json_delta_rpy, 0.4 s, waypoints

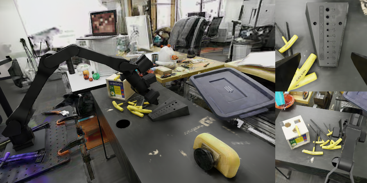R 563 -88 104, 55 -2 -84, -3 -100 0, 86. Camera 212 -640 464, 41 81 -43, 87 -48 -8

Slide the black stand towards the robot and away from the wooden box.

{"arm": {"position": {"x": 10.6, "y": -11.9, "z": -39.0}, "rotation": {"roll": 0.0, "pitch": 0.0, "yaw": 0.1}}}
